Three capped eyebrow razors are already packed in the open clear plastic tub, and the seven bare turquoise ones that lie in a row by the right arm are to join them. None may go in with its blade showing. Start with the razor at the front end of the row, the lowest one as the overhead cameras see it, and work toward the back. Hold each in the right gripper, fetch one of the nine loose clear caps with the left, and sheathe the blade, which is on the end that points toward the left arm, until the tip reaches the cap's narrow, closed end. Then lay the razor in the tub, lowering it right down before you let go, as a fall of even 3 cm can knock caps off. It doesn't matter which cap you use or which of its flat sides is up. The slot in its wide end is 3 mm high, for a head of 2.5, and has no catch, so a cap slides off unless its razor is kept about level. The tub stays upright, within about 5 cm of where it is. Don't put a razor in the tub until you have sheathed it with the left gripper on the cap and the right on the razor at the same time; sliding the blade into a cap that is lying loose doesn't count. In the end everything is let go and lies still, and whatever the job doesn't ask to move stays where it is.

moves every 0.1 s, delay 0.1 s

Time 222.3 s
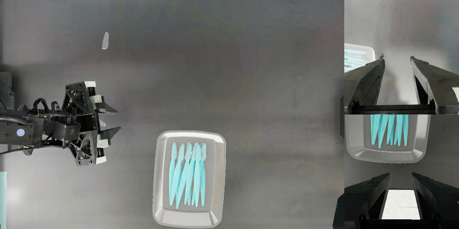C589 R513666196502592540600499498018 L471695250538592506487500599027

R497496500
R497496500
R498497500
hold
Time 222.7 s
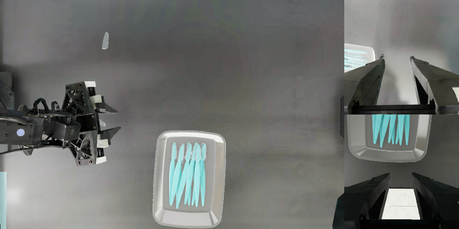C589 R512666195501592539600500498018 L471695250538592506487500599027

R499498500
hold
hold
hold
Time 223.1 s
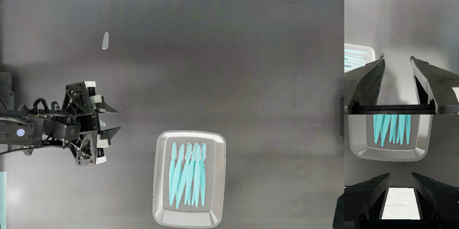C589 R512665195501592539600500498018 L471695250538592506487500599027

hold
hold
hold
hold
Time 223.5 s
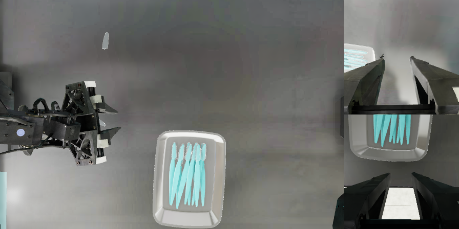C589 R512665195501592539600500498018 L471695250538592506487500599027

hold
hold
hold
hold
